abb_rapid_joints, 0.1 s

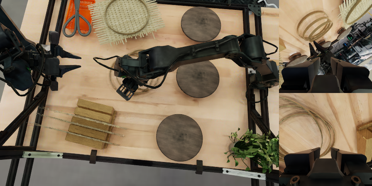R joints 9 132 112 -49 4 40, -70 70 81, 3 36 -93, -86 49 17, 22. L joints -51 47 39 -52 -54 -15, -55 247 204, 26 -82 -50, 83 -7 55, 21. Camera -305 20 829, 25 2 -97, 9 -100 1
T_ROB_R: MoveAbsJ [8.9,131.6,112.2,-48.7,4.2,40.0], vmax, fine, tool0;
T_ROB_R: g_MoveTo 22.0;
T_ROB_L: MoveAbsJ [-50.8,46.6,39.2,-52.0,-54.4,-15.0], vmax, fine, tool0;
T_ROB_L: g_MoveTo 21.5;

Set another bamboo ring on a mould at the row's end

T_ROB_R: MoveAbsJ [9.3,131.8,112.5,-49.1,4.6,40.7], vmax, fine, tool0;
T_ROB_R: g_MoveTo 22.4;
T_ROB_L: MoveAbsJ [-62.6,48.1,50.4,-66.7,-50.7,-36.9], vmax, fine, tool0;
T_ROB_L: g_MoveTo 20.6;
